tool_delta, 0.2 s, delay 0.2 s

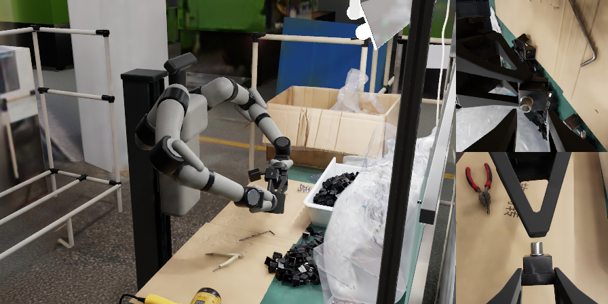R 153 757 1559, 24 48 84, 96 -1 -27, 23. L 167 747 1606, -17 42 -89, 12 91 41, 22. Base. Camera 860, 0 34 94, 100 0 0

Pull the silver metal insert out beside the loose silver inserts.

R500500500500500500477 L498499506500500500499 B500500500
